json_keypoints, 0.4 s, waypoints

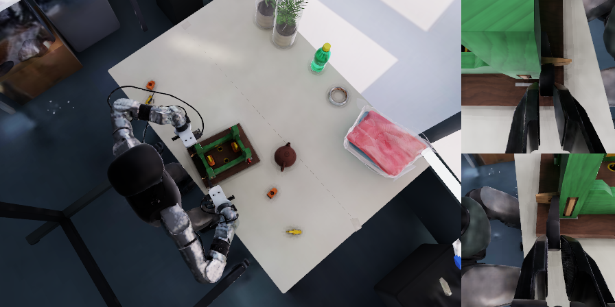R 156 -96 47, 13 81 -58, 99 -16 -1, 13. L 191 91 42, -9 -59 -80, -99 15 0, 12. Camera 107 -282 1257, 15 21 -97, 79 -61 -1
{"right": {"points": [140.8, -192.5, 116.5, 139.9, -93.2, 47.2, 172.0, -98.5, 46.8]}, "left": {"points": [201.2, 162.2, 138.1, 174.8, 93.6, 41.9, 206.8, 88.7, 42.0]}}

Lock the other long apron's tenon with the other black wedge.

{"right": {"points": [140.6, -189.2, 114.1, 145.7, -91.7, 43.6, 165.5, -95.0, 43.3]}, "left": {"points": [201.3, 162.2, 138.2, 181.0, 92.8, 41.9, 200.7, 89.7, 42.0]}}
